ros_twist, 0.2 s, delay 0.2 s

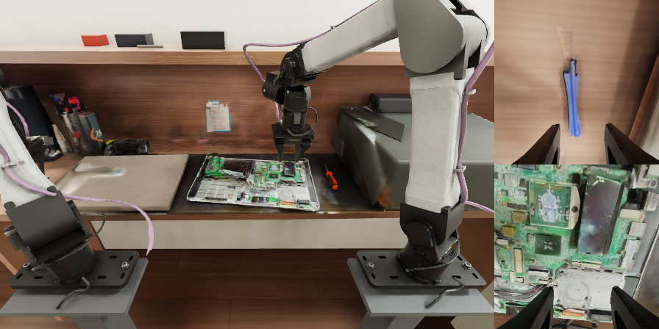R 297 -115 90, 4 1 -100, 2 -100 -1, 40. L 288 612 43, -1 -7 -100, 12 -99 7, 30. Camera -249 2 417, 84 0 -54, 0 -100 0

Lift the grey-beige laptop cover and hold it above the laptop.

right_twist: {linear: {x: -0.007, y: 0.286, z: -0.003}, angular: {x: 0.36, y: -0.19, z: 0.10}}
right_gripper: {position: 0.047}
left_twist: {linear: {x: 0.013, y: -0.051, z: 0.001}, angular: {x: -0.39, y: -0.19, z: -0.13}}
left_gripper: {position: 0.041}
